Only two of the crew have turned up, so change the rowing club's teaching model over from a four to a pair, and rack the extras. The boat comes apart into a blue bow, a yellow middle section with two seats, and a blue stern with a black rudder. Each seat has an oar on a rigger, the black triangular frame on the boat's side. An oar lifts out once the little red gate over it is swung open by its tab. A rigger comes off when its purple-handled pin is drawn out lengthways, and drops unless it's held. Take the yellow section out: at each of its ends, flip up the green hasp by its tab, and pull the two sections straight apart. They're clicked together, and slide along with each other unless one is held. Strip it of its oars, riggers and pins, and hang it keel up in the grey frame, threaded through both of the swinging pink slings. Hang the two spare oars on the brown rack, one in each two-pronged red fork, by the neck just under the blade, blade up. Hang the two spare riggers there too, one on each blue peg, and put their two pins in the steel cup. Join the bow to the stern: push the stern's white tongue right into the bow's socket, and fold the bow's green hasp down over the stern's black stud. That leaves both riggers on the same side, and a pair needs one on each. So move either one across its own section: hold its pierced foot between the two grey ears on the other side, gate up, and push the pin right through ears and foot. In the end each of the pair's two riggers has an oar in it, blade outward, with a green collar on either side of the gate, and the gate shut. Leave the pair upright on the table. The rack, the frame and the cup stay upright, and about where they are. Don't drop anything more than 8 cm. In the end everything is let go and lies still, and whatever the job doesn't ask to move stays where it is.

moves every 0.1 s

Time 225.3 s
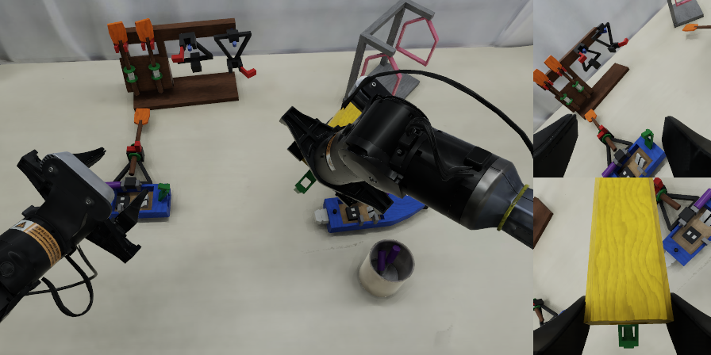C559 R520626331494588546573535442058 L453623325532544584572547448070

R507510519510499477490 L468516496483480494500
R507510520511499477490 L469513497484480494500
R508512521511499477490 L471512496484482493500
R509513522511499477490 L472512496484482493500
R509517526510500478490 L475512495484483493500
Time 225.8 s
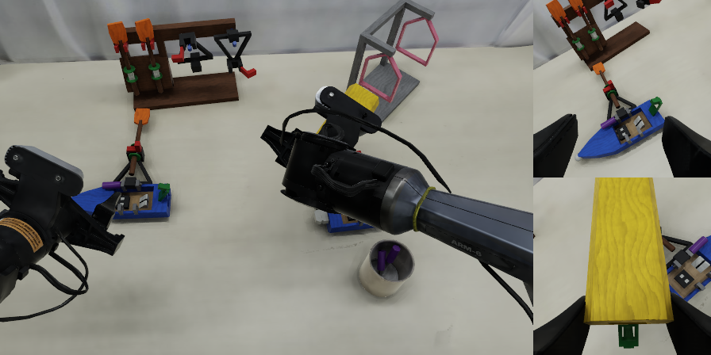C559 R521635339518581556584518448058 L442627323515558580588528463070

R511521529509502478490 L476512496484483493500
R509513522507502484490 L482510497488488496500
R509512523504504489490 L484510497489489496500
R509512524502505492490 L486510497489490496500
R510512524502506493490 L486510497489490496500
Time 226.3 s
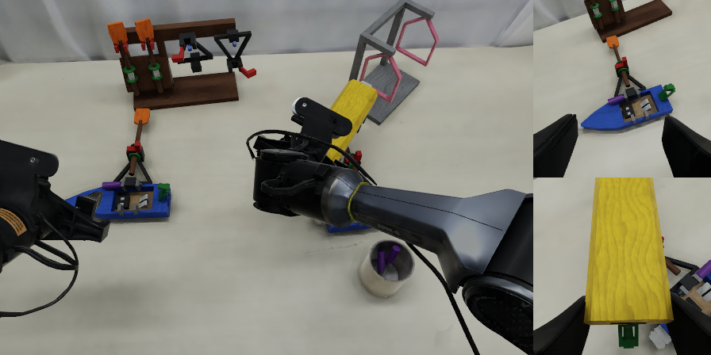C559 R522647347532574559585505447058 L436629322507568573596517476070

R512509521502506494490 L488509497491492497500
R511505518502505495490 L488510497490492497500
R509502516502505496490 L488510497490491496500
R508500514502504496490 L488509497490491496500
R508498512502504497490 L489509497491492496500
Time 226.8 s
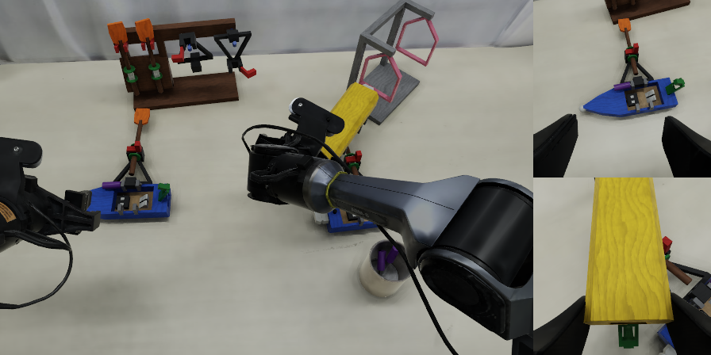C559 R524654353537574556583501444058 L432630322503574567599508486070

R509495510502503497490 L492508497493494498500
R508492507502503497490 L492508497493495498500
R507490505502502497490 L490508497492494497500
R507489504503502498490 L489508497491493496500
R507489504503502498490 L490508496491492496500
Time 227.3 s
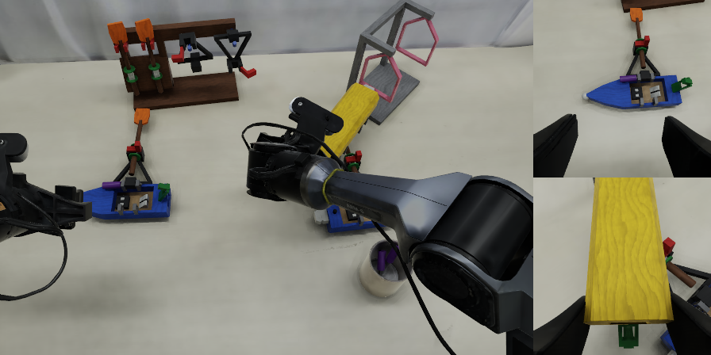C559 R524655354538574556582500443058 L429631321502579562600501495070

R507490504502502497490 L493508496493495498500
R507490503502502497490 L495507497494497499500
R507489503502502497490 L496506498496499500500
R507489503502502498490 L497505498496499500500
R507489503502502498490 L498505498497500501500
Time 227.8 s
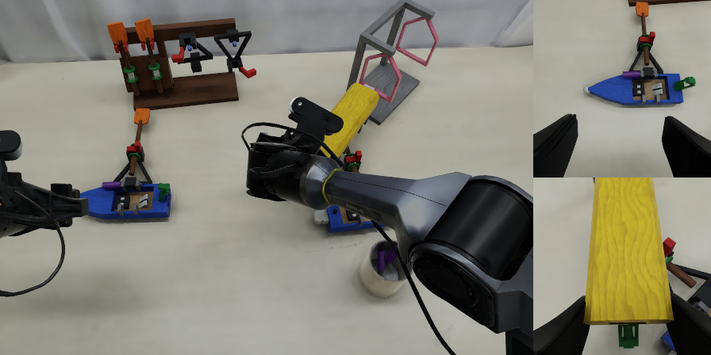C559 R524655354538574556582500443058 L428631321502580560600499499070

R507489503502502497490 L498505498497500501500
R507489503502502497490 L498505498497500501500
R507489503502502498490 L497505498497500501500
R508489503502502498490 L497505498497500501500
R507489503502502497490 L497505498497500501500
R507490503502502497490 L498505498497500501500
R507489503502502498490 L498505498497500501500
R507489503502502498490 L498505498497500501500
R507490503502502497490 L497505498497500501500
R507490503502502497490 L497505498497500501500
R507489503502502498490 L498505498497501501500
R507489503502502498490 L498505498497500501500
R507489503502502498490 L498505498497500501500
R505492502 L498505498497500501500
